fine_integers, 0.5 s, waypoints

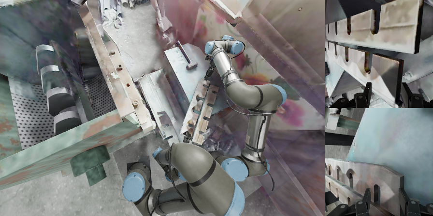R 673 -346 51, -55 35 -76, 65 -39 -65, 50. L 221 -100 10, 67 -34 -66, -60 26 -75, 53. Camera 219 144 895, 26 -9 -96, -12 -99 6
67282,-34567,5120,-21605,-12191,4345,5021,22131,-10007,969,-13698,21308,-9970,5276

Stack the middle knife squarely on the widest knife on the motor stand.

68091,-34419,4397,-21823,-11795,5472,4996,22113,-9837,-2214,-13212,20196,-11134,5279
